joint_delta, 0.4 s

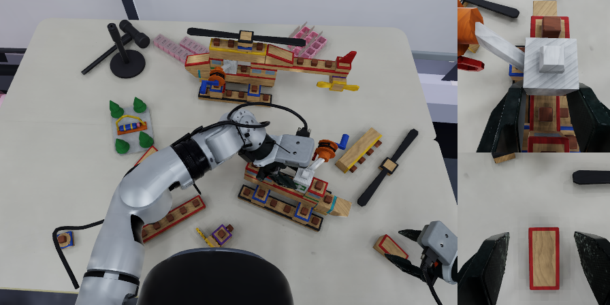R joints -30 -103 102 23 87 -50 56, 158 -336 62, 44 54 -71, 76 -65 -2, 54. L joints -91 12 -71 41 -41 19 -64, 275 -132 121, -27 -67 -69, -93 37 1, 31. Camera 63 -5 700, 42 1 -91, 1 -100 0

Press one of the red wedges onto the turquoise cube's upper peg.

R500500500500500500500501 L504500497497506499500469
